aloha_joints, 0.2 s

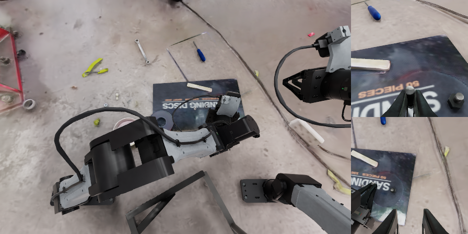R joints -4 60 63 -56 -13 -11, 275 -294 238, 61 18 -77, 21 -98 -6, 25. L joints -71 136 87 8 -53 -34, 308 -167 46, 90 -17 -39, -19 -98 0, 9. Camera 55 13 567, 35 -1 -94, -1 -100 1
[-1.234, 2.378, 1.526, 0.146, -0.919, -0.595, 0.09, -0.072, 1.043, 1.107, -0.979, -0.221, -0.191, 0.25]

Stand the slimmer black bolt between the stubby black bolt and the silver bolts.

[-1.245, 2.402, 1.510, 0.246, -0.959, -0.590, 0.03, -0.072, 1.043, 1.107, -0.979, -0.221, -0.191, 0.25]
